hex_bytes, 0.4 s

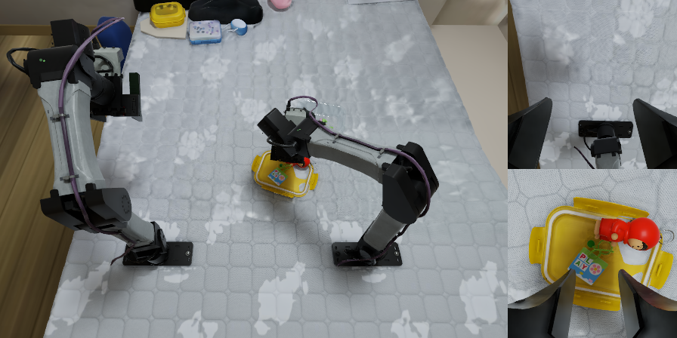R 110 781 457, 7 83 55, 99 0 -13, 46. L -327 576 449, -2 89 46, 100 1 2, 87. Camera 889, 1 89 46, 100 -1 0

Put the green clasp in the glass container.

7617E1916806819820788800800800800800800000
